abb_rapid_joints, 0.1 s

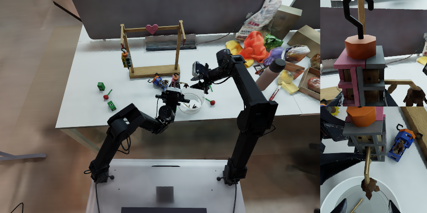R joints 4 112 105 -66 -46 -69, 418 -139 181, 11 73 -68, 99 -15 -1, 41. L joints -53 128 62 82 -40 10, 417 -50 165, 97 -19 18, -19 -98 2, 38. Camera -95 13 865, 48 2 -87, 1 -100 -1
T_ROB_R: MoveAbsJ [3.9,112.1,104.7,-65.6,-46.1,-69.0], vmax, fine, tool0;
T_ROB_R: g_MoveTo 41.4;
T_ROB_L: MoveAbsJ [-52.6,127.9,62.1,81.7,-40.0,10.3], vmax, fine, tool0;
T_ROB_L: g_MoveTo 37.9;

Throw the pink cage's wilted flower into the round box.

T_ROB_R: g_MoveTo 42.6;
T_ROB_L: MoveAbsJ [-52.6,128.2,62.3,81.0,-40.4,10.7], vmax, fine, tool0;
T_ROB_L: g_MoveTo 0.0;
